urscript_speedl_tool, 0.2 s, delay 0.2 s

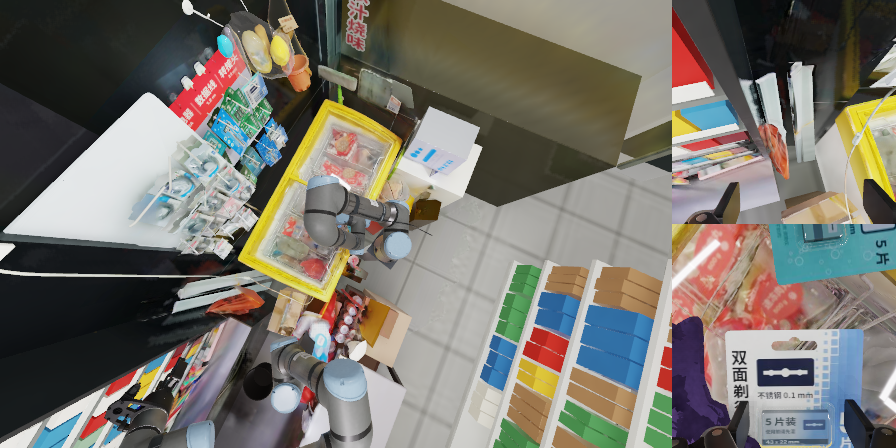R -30 1366 250, -18 98 9, 23 13 -96, 70. L -531 785 -346, -35 89 31, 63 -3 78, 87. Camera 1378, 0 99 17, 100 0 0

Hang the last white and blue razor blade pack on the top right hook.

speedl(in_tool([0.002, 0.000, 0.000, -0.01, 0.02, 0.00]), a=5) # right
rq_move(78) # right
speedl(in_tool([0.000, 0.000, 0.000, 0.00, 0.00, 0.00]), a=5) # left
rq_move(1) # left
